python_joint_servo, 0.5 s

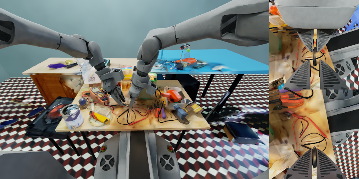R joints 21 -17 -117 -87 -93 53 -19, 254 41 118, 7 24 -97, -97 25 0, 12. L joints -24 39 131 -82 -51 5 -58, 267 95 136, -10 -41 -91, -97 24 0, 29. Base. Camera -238 24 596, 81 -1 -58, -1 -100 1
right.servo_j([0.370, -0.298, -2.043, -1.518, -1.615, 0.921, -0.328])
right.gripper.move(0.012)
left.servo_j([-0.411, 0.677, 2.282, -1.430, -0.889, 0.090, -1.018])
left.gripper.move(0.029)
base.move(0.000, 0.000, 0.000)

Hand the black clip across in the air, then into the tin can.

right.gripper.move(0.005)
left.servo_j([-0.387, 0.664, 2.282, -1.428, -0.889, 0.090, -0.993])
